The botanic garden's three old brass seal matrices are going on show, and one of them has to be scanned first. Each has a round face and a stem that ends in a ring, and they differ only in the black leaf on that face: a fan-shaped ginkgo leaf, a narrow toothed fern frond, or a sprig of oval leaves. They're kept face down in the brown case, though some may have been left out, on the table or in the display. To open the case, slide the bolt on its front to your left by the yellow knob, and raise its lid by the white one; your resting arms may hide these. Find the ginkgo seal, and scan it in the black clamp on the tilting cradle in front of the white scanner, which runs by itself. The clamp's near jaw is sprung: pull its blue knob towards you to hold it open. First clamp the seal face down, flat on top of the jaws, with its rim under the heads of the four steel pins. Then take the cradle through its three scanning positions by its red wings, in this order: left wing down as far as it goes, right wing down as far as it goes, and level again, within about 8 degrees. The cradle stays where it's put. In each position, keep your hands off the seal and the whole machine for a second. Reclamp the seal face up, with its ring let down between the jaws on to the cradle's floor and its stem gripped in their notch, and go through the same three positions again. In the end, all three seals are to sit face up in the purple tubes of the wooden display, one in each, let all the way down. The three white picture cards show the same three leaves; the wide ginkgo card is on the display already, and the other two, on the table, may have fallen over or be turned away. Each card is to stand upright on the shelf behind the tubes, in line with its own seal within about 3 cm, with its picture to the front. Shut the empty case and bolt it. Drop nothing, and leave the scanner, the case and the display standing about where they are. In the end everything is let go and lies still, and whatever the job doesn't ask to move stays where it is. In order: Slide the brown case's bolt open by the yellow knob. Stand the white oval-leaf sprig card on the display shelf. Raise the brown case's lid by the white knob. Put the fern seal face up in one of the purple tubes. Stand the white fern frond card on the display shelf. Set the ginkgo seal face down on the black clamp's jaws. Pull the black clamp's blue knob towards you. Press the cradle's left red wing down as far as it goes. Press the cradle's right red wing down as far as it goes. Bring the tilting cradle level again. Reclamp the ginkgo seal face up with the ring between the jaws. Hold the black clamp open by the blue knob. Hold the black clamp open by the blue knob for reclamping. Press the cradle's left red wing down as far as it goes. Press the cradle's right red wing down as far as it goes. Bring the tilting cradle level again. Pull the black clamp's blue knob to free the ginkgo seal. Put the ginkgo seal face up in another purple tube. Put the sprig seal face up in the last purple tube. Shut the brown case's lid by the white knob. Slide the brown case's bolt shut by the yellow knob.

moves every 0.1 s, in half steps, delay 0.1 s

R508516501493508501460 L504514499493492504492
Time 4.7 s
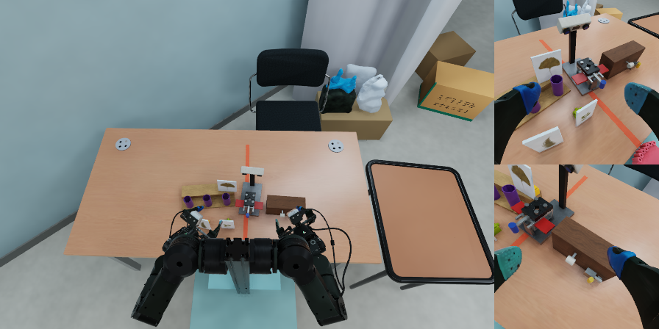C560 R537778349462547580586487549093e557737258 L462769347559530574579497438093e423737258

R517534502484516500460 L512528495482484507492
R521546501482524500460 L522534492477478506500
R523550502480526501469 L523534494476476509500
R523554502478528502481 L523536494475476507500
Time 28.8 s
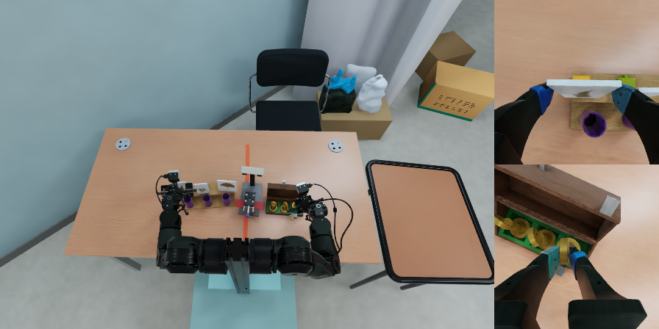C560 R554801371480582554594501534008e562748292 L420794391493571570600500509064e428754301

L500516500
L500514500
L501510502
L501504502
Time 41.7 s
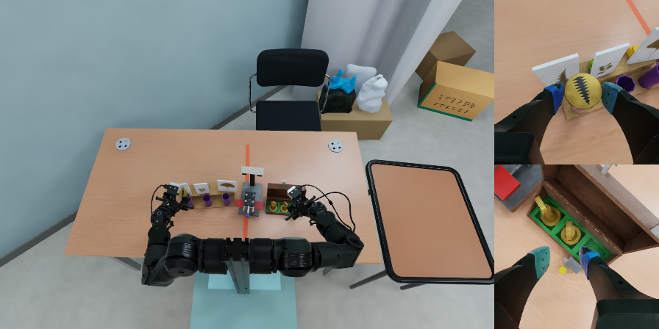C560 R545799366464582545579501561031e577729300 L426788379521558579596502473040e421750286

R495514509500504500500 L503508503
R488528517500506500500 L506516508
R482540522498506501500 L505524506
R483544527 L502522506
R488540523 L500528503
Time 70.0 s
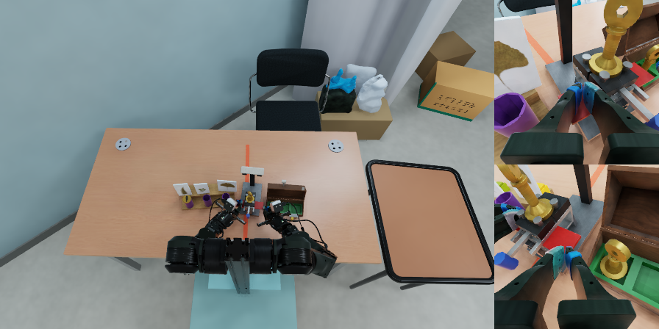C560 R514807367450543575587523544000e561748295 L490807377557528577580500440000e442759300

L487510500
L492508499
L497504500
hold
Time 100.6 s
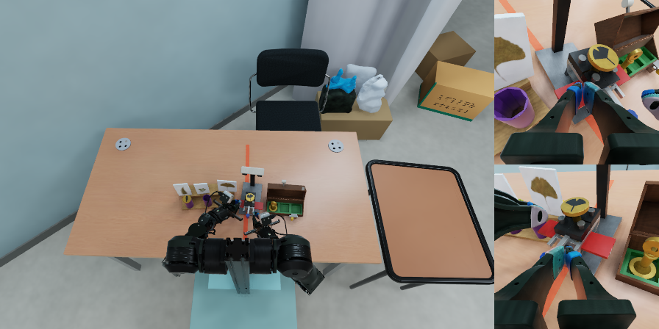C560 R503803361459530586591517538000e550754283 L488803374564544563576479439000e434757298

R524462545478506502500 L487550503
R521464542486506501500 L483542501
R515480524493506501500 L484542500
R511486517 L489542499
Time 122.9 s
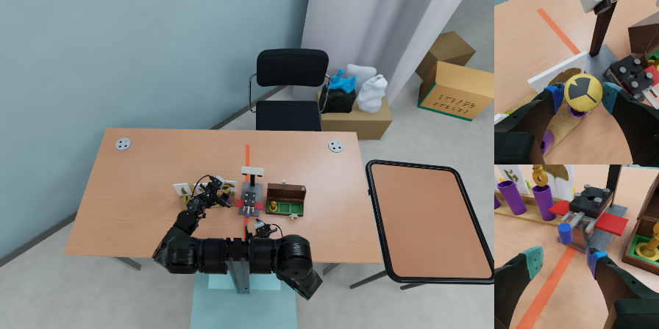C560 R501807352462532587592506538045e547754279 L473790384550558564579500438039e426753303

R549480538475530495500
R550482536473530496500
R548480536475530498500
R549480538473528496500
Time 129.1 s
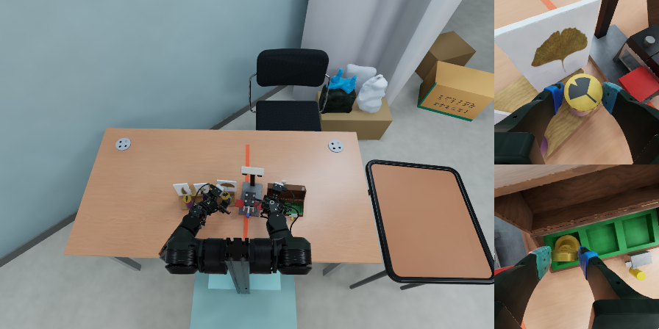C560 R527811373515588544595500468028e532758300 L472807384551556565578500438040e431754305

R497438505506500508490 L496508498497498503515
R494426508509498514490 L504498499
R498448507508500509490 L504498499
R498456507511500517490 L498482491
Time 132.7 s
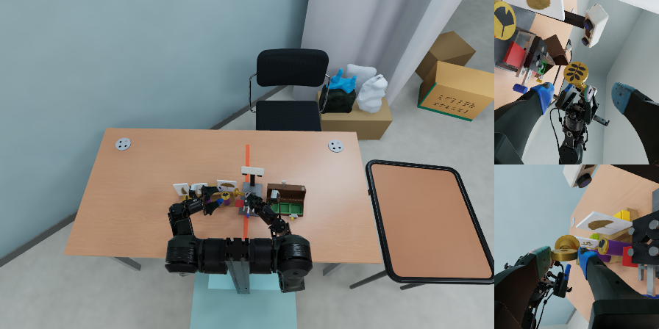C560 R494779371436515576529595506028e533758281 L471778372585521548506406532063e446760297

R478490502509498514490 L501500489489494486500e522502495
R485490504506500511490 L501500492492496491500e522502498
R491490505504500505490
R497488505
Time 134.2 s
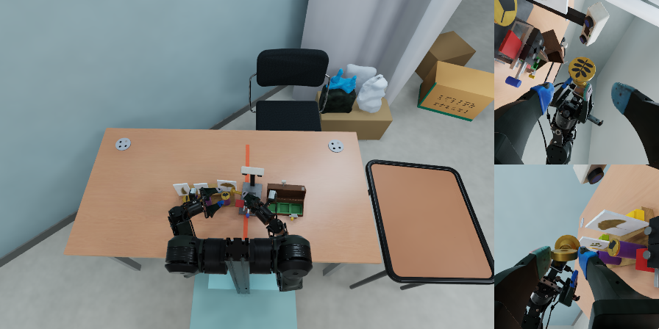C560 R491778371435508576523597510028e531758282 L471778371585518550498408538063e449760297

L538504521
L535498520
L526498520
L523502515
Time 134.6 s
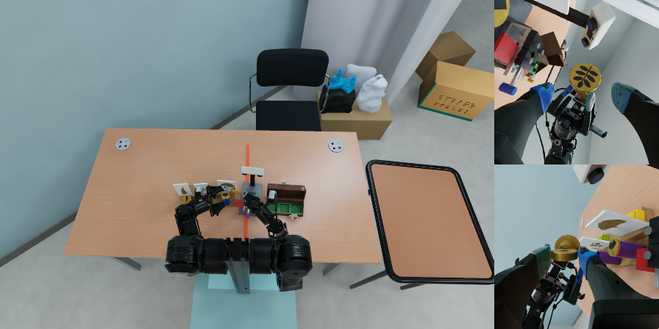C560 R491778371435508576523597510028e531758282 L477779374584519550498408539063e452760298

L515500511
L513500510
L515500511
L515500511
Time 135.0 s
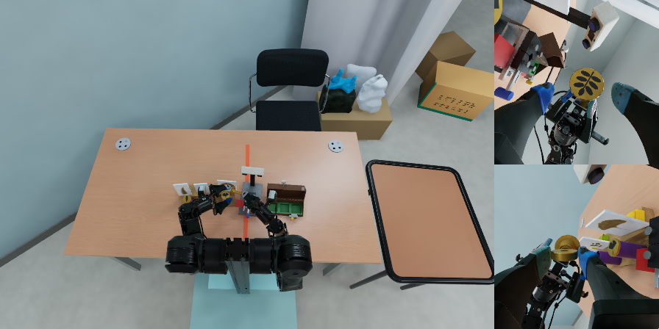C560 R491778371435508576523597510028e531758282 L480780375584519550498408539063e453760299

L515500511
L515500511
L510498510
L505496506503500500460
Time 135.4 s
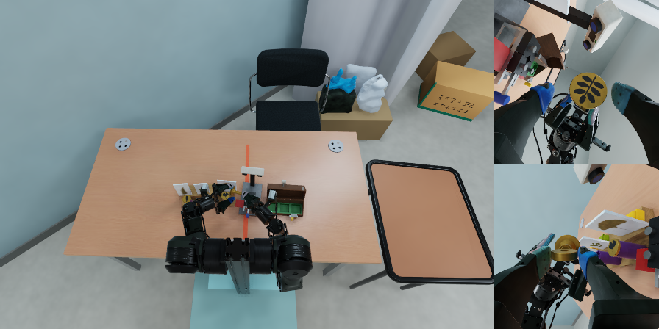C560 R491778371435508576523597510028e531758282 L483781377584519550498408539063e454760300

L501498504501498502460
L501498504501498502460
L503500503501500502461
L503500503501500502461
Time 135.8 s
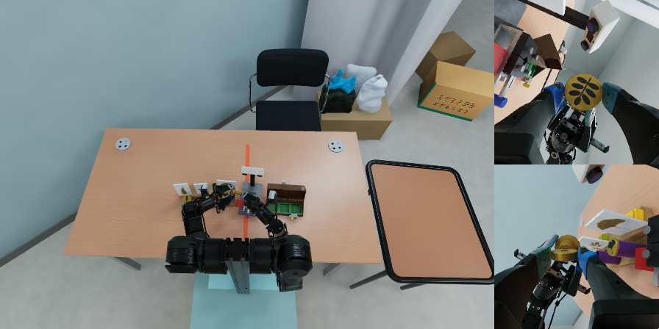C560 R491778371435508576523597509028e531758282 L483780377584519551498408538040e455760300

L501502502501500502461
hold
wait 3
R501500502501500502520
R501498502501500502520
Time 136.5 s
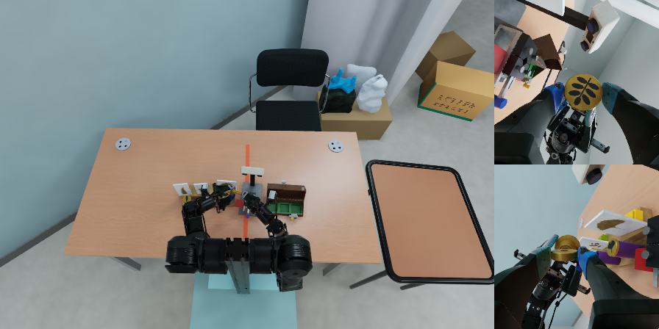C560 R492778371436508576523597509029e531758282 L483780377584519551498407538040e455760301

R501500502500500500516
R501506502 L499494498
R501506502 L500494500
R501506502 L500496500
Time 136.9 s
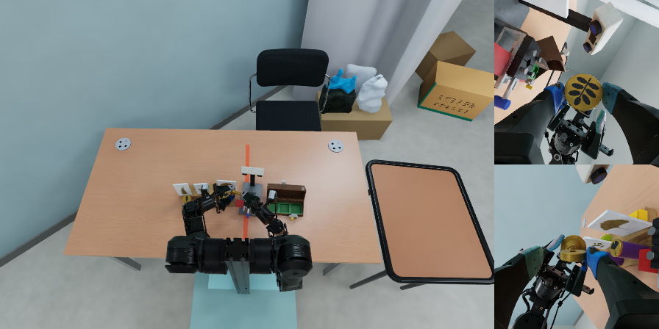C560 R491777372435506576522597511047e531758282 L483781377584520551499407538040e455760301

R502506499 L500496500
R502506499
R502504499
R511504485
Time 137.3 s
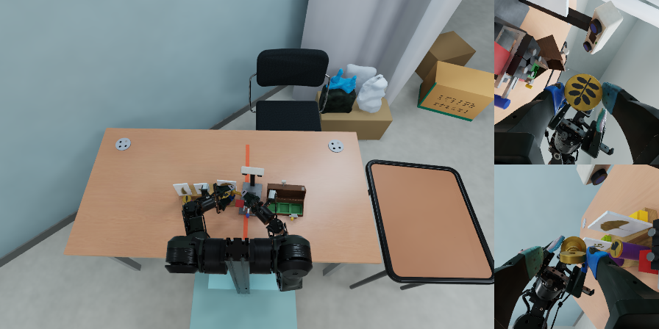C560 R491777372435506576522597511047e532758282 L483781377584520551499408538040e455760301

R523502471
R543502467497500490495 L491500502505500512490
R558502470493500479495 L481502502511502522490
R557502494493500469500 L477500503516502529490
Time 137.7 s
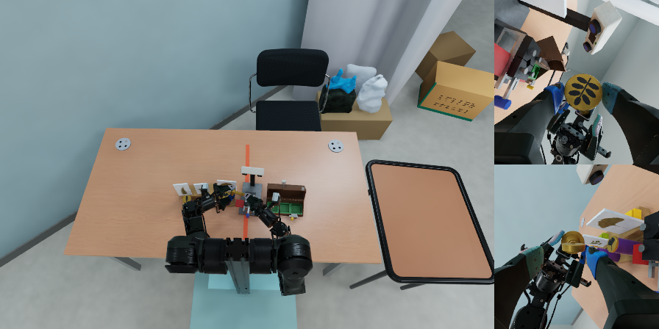C560 R496776368435509576525596510044e534757279 L483780377583522551503407536040e454760300

R550504513492500465500 L471504503517502533490
R541502521492500468500 L473502502518504534490
R536494525494498471500 L474502503518504534490
R533498522496498473500e511502522 L474500503518502534490
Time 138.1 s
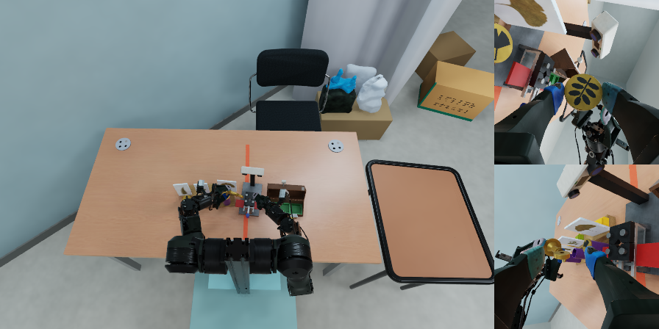C560 R506778370440530574548588503043e541756279 L477781378577537552528407524040e450760299

R535498523496500473500e508502522 L474500503518504534490e464498488
R533500522494502474500 L474500503518504534490e459498487
R531500521496500473500 L473502502518504534490
R532504520494498471500 L474502500518504534490
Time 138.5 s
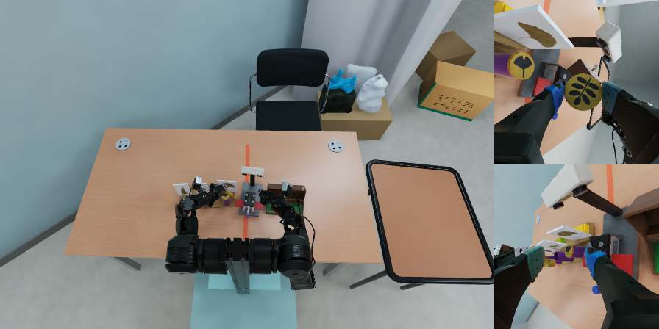C560 R513779374448544573564577499043e543756284 L471782379568548556550414513040e444759297

R529504520493498472500 L473500504518504534490
R529506520493498472500 L473498504518504534490
R528508518493498472500 L474500503518504534490
R531512519493500472500 L474500503518504534490
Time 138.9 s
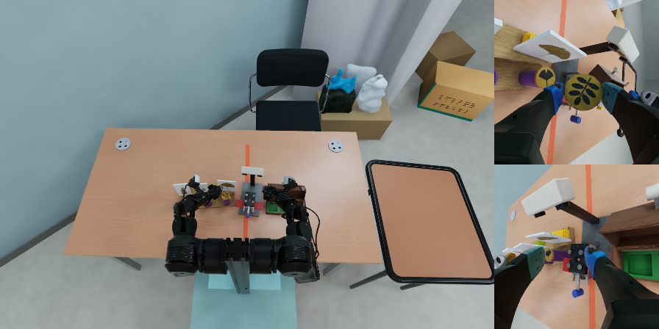C560 R518779378455555570576565497043e547756289 L466782379558556560567426504040e441759295

R531516519493500472500 L474500503518504534490
R530518517493498472500 L473498504519504533490
R530518517493498472500 L474498503519504533490
R531518519491500474500 L474500503518504534490
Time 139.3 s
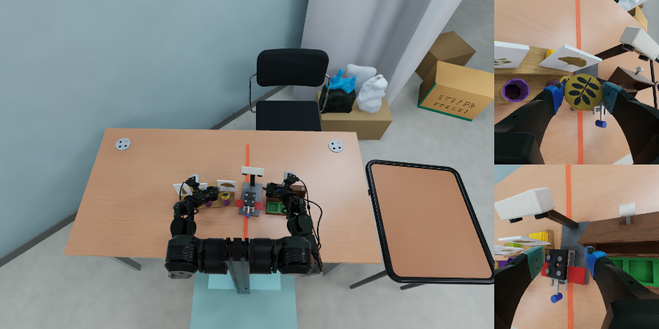C560 R523782382467566568587549495043e550755295 L461783380545561566583445494040e438758293

R531518519491500474500 L474500503517504533490
R532520517492500471500 L474498503518504534490
R531520516492500471500 L474498503518504534490
R531520516493500472500 L477498503519504533490
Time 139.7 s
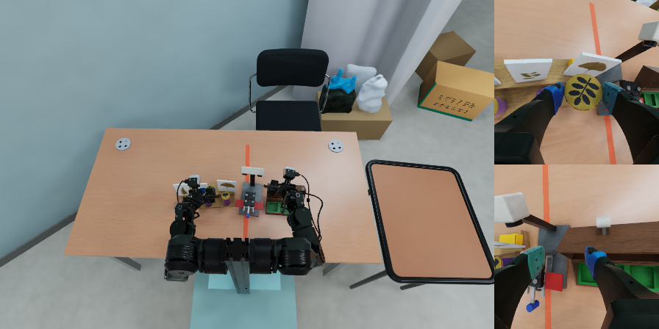C560 R530786386482575563596529493043e552753302 L455783381530562573595470487040e435757290

R531520516493500472500 L475498505518504534490
R522514508493502482500 L486498501511504520490e482492494
R519512508494502487500 L487502503511502517490
R520514509494500484500 L480508504512502524490
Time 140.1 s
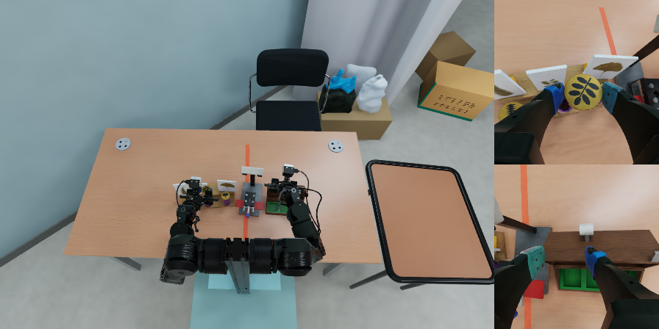C560 R533788388492579561598516493043e552752306 L452783381522560577598487483040e432756289

R519514508494500484500 L483512501509502521490
R515510506495500488500 L490512500505502512490
R513508503495502491500 L493514501502500506490
R513508503495502491500 L494514502
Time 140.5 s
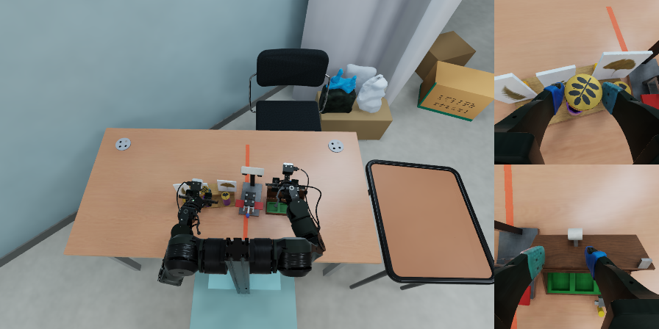C560 R537790390500581559600506492043e552750309 L449786382516558580598498482040e431756288

R511508504496500493500 L496514501503500503490
R508508504496500493500 L496514501
R506506501498500494500 L497510500
R502504499 L498504501
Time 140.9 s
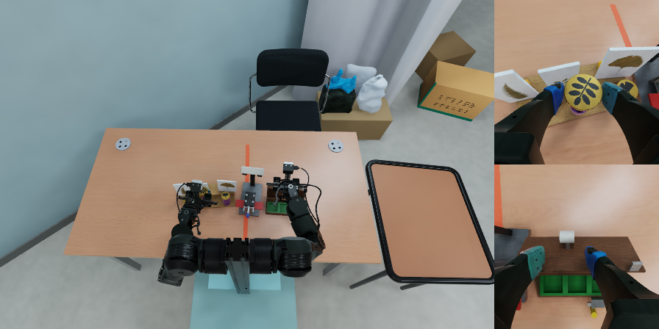C560 R538791391504581558600501492043e552750311 L448788382515558580598499482040e431756288

R502504499
R502504499
hold
hold
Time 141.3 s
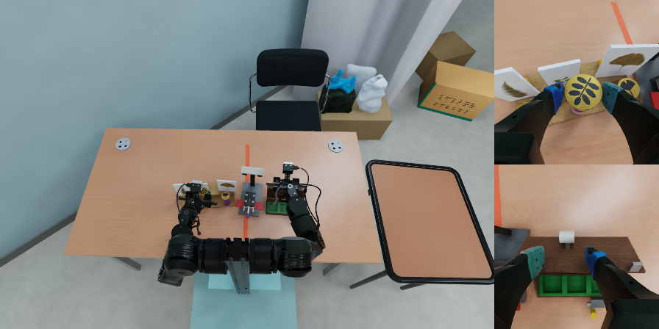C560 R539791391504581558600501492043e552750311 L448789382515558580598499482040e431756288

hold
hold
hold
R501510504 L503508500
R502522512 L506516501
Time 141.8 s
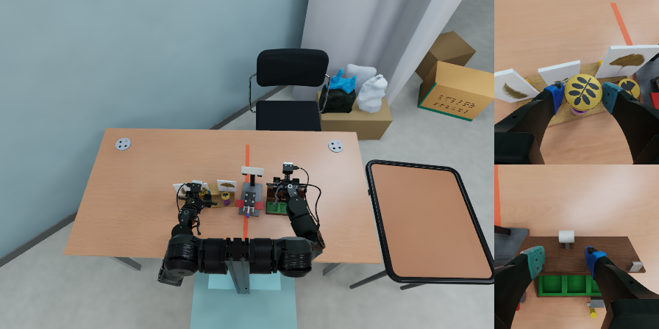C560 R539792391504582558600501492043e552750311 L448789382515558580598500482040e431756288

R501534520 L506526501
R501540523 L504526502
R501536520 L501530502
R503528516 L501536502
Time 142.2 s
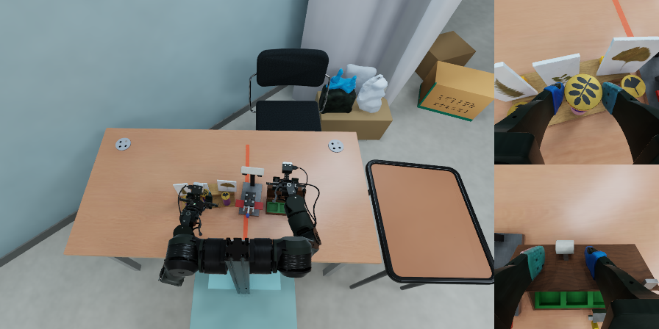C560 R539798395505582558600500491043e549750314 L449793382515557580598500482040e432756288

R502514509500500500460 L503552500
R500504503500500500460 L503564500
R498500501500500500472 L503558500
R500500500500500500481 L500546500
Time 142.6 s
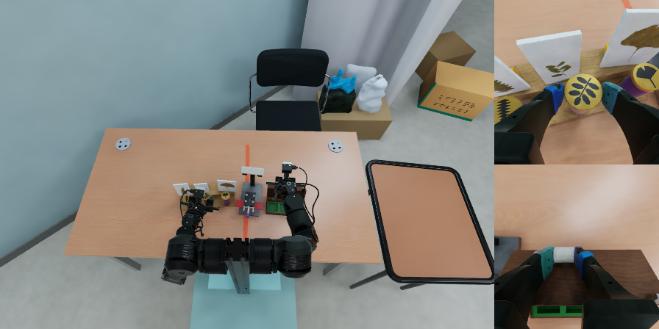C560 R539801397505582557600500491020e547750316 L449804382515557581598500482040e434757290

R497486487500498500481 L501524502
R496474473500498500481 L501508502
R493466454 L502506499
R492464440 L502506499
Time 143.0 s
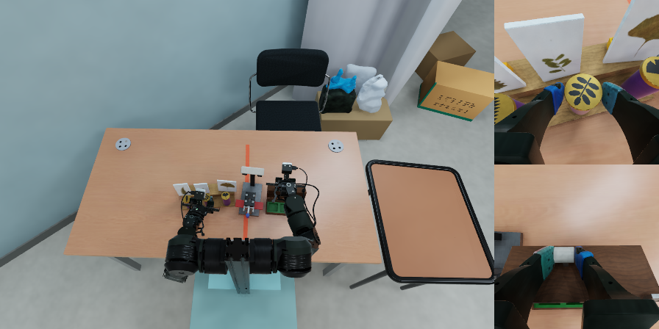C560 R539797393505582557600500491020e549750313 L449807382515556581598500482040e435757291

R492472447 L502506499
R493486444 L500506497
R494494433 L500506497
R492498437 L502506496
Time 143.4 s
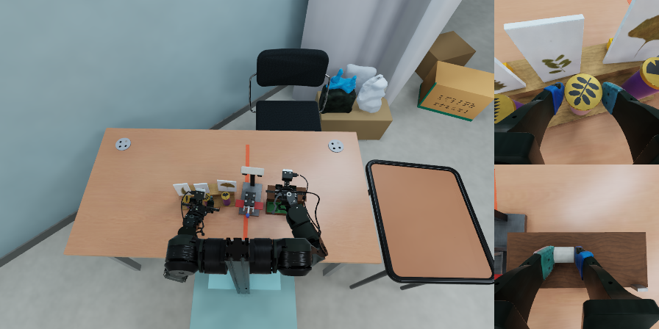C560 R538793382505582557600500491020e554751303 L449807383515556581598500482040e435758291

R492512440e497510440 L500504497
R493524438e489512434 L500504497
R497528443 L500504497
R497540446 L500504497
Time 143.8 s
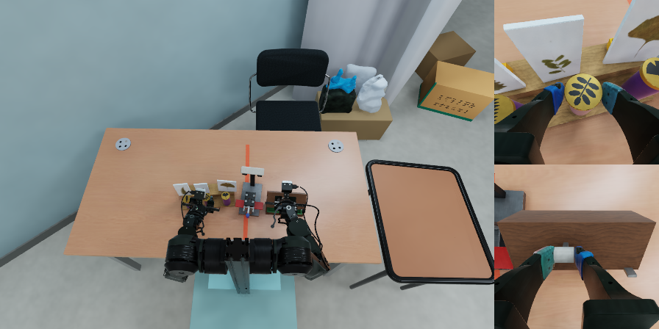C560 R537796370505581558600500492020e554753292 L449807383515557581598500482040e435758291

R497550449 L500504497
R497542458
R497544468e477506472
R498546476e475508476
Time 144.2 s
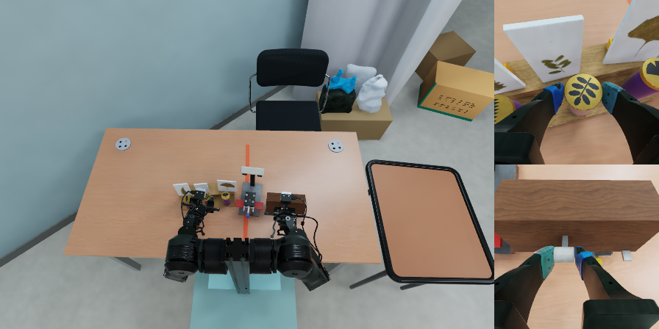C560 R536804362505581558600500492020e553753284 L449807383515557581598500482040e435758292

R497548477
R500540484
R500524490
R499510493
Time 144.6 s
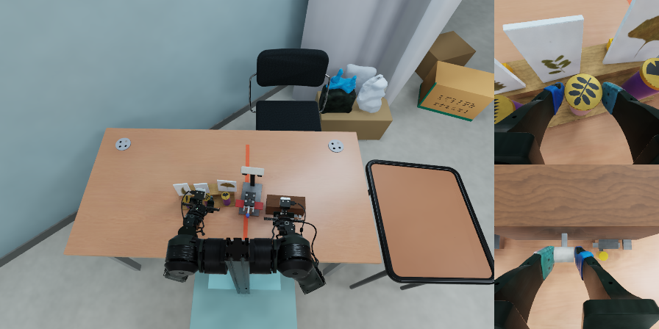C560 R536811359505581558600500492020e549754282 L449807383515557581598500482040e435758292

R501504494498502501523
R501502494498502501523
R501502494498500501518
R501502494
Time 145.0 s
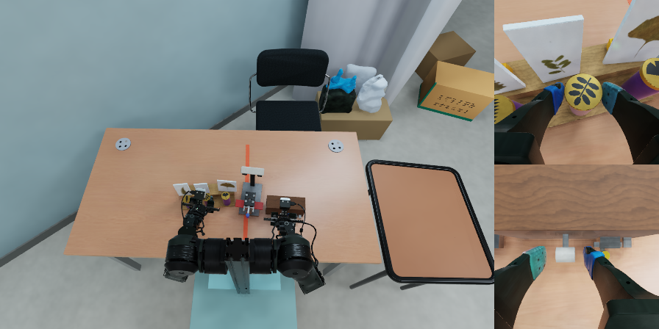C560 R536812359505581558600500492040e549754282 L449807383515557581598500482040e435758292

R503502497
hold
hold
R501484489
R499468477
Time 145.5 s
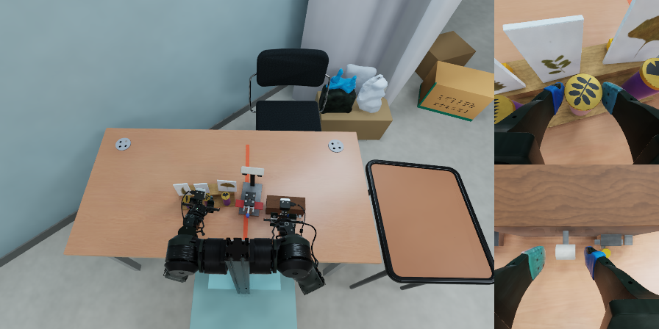C560 R535812358504582557600501492041e550754281 L449807383515557581598500482040e435758292

R518476475502500499487
R535492479502500499487
R540502480499502498493
R531502485
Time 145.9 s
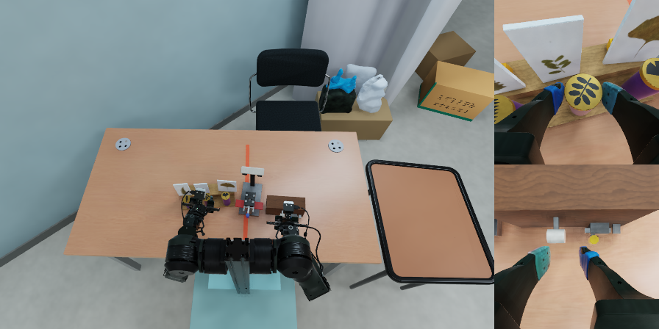C560 R539809353504582557600501491030e552751276 L449807383515557581598500482040e435758292

R524498491
R521500493
R517502496
R517504496
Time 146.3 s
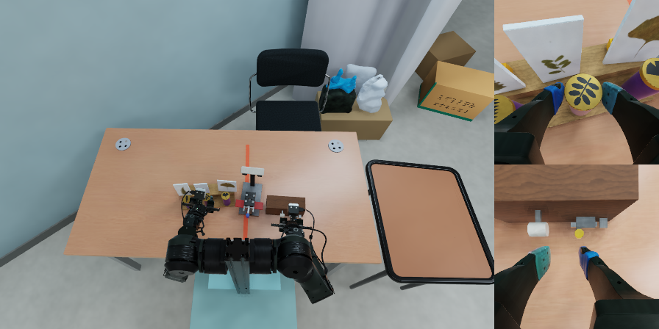C560 R543809352504582557600501491030e554749274 L449807383515557581598500482040e435758292

R517506496
R519506495
R516506494
R510504497
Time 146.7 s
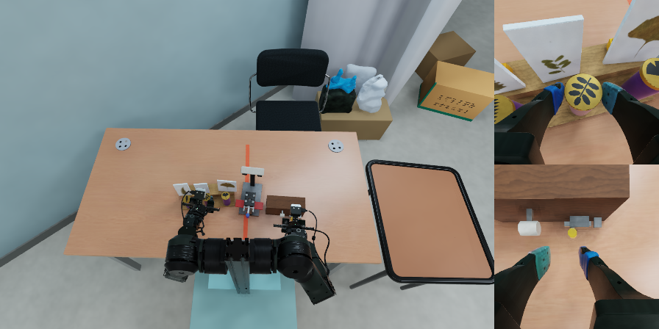C560 R546810351504582558600501491030e555749273 L449807383515557581598500482040e435758292

R506502498
hold
hold
hold
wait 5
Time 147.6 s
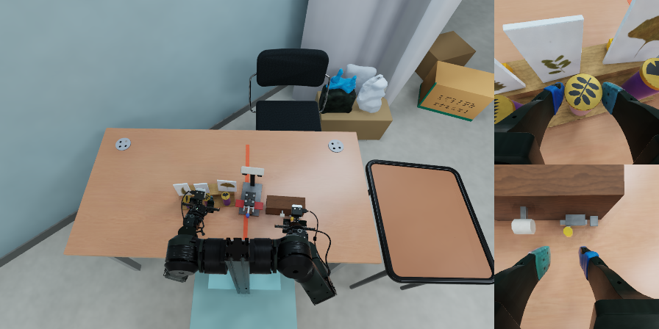C560 R547810351505582557600501491030e556749273 L449807383515557581598500482040e435758292

R502512509 L499502498501500502517
R504522515500498500500 L499502498501500502517
R503532526 L500500500500500500514
R497536531 L499486508
R494534528 L497476503
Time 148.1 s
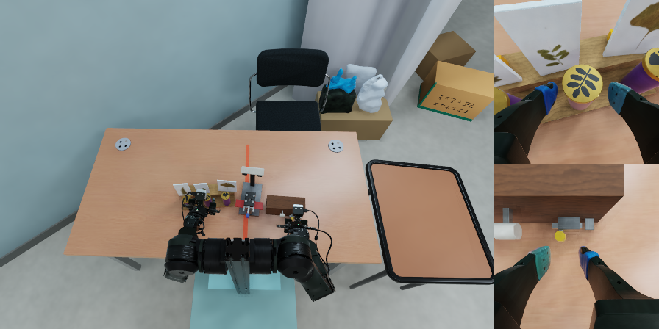C560 R549815353505582557600500492030e555750276 L449809381515559579598500481055e435758291

R495526522 L496470493
R493514514501498502470 L491458476
R494504508501498502470 L486448467
R494500505500500500484 L489446458
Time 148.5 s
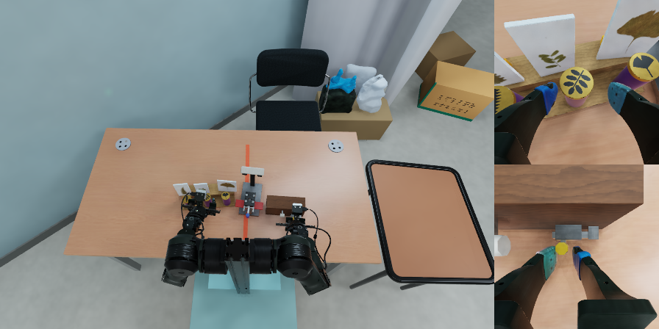C560 R549820356504582557600500492012e553752280 L449802377516558580598499481055e434756285

R494498505500500500489 L493452451
R504498505501500502489 L493468459
R515498506501498502489 L494478471
R525500502 L494488487
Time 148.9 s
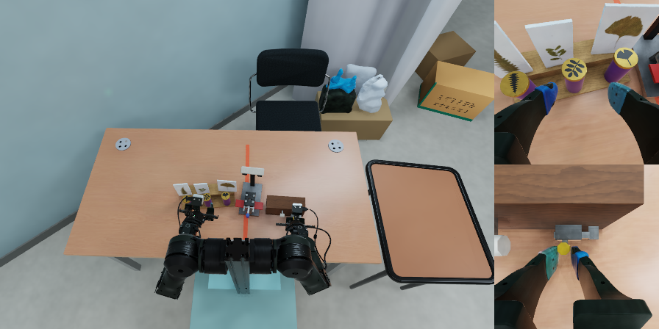C560 R550820356504582557600500493012e553752280 L449796370516557580598499481055e431754277

R530500502 L495494497
R518500500 L494496502
R508500501 L494496502
R507500502 L494496502
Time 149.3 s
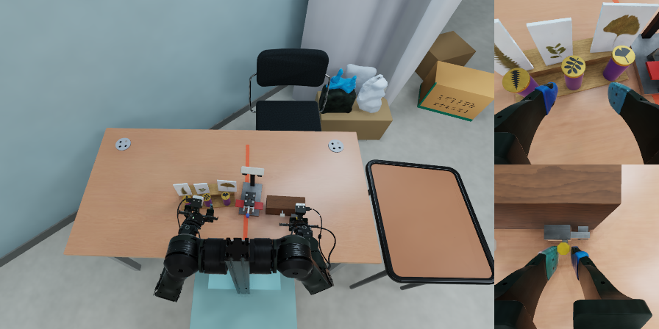C560 R552820356502582557600501494012e555751281 L449795368516557580598500481055e431753276

R507500502 L497496503
R507500502500504500518
R507500502502504499518
R504500502502502499513
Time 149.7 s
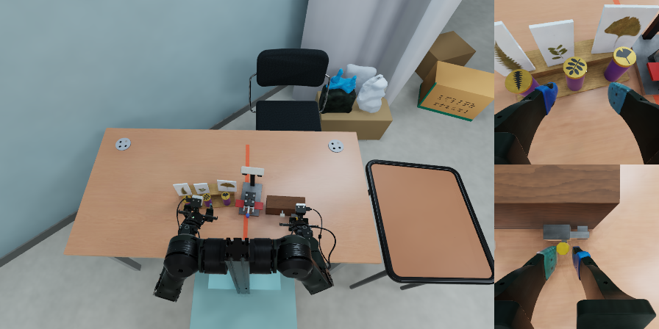C560 R553820356503582557600501493027e555751281 L448795369515557581598500481055e431753276

hold
hold
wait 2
R500484490
R499468480
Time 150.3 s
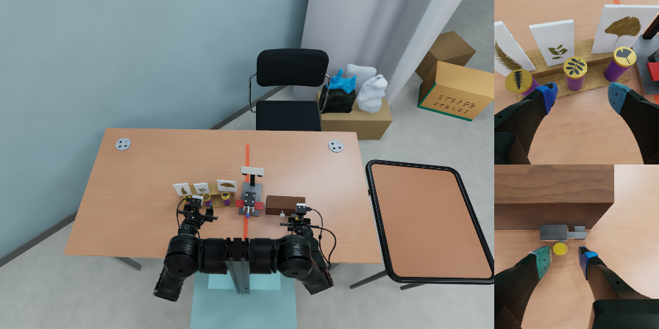C560 R553819356503582558600501493028e555751280 L448795369515557581598500481055e431753276

R494460471
R492464468
R490468472
R493476475
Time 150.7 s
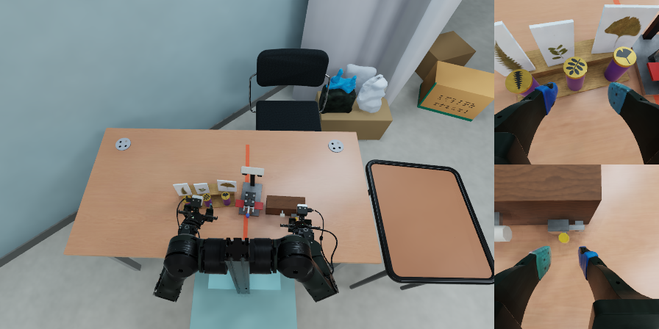C560 R553812352504581558600501492028e557748275 L448795369515557581598500481055e431753276

R495480481
R496488485
R497490487
R497490487
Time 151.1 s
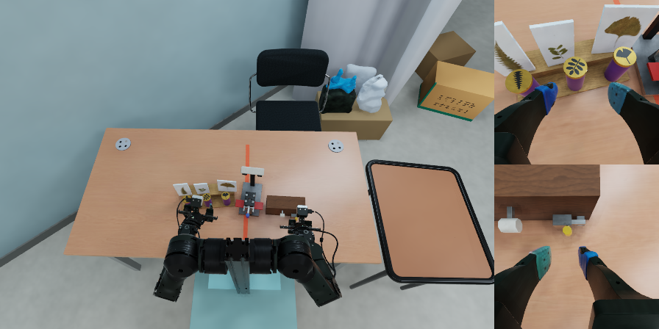C560 R552808350504581559600501492028e559746271 L448795369515557581598500481055e431753276

R497490487
R494490487
R494490487
R495492488
